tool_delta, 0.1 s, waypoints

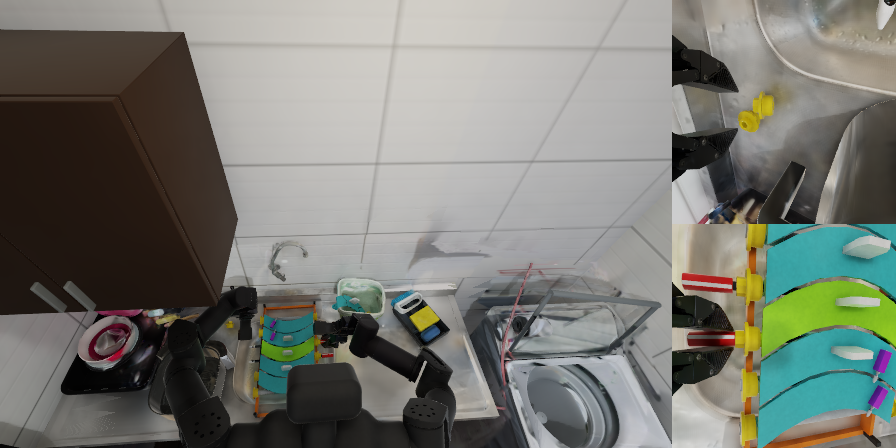R -14 1307 555, -41 91 12, -9 -17 98, 17. L -436 1275 655, -52 82 23, -84 -45 -29, 42. Camera 1352, 2 72 70, 100 -3 0

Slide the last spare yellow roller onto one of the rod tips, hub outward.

R500499500500500500483 L513490538500500500501
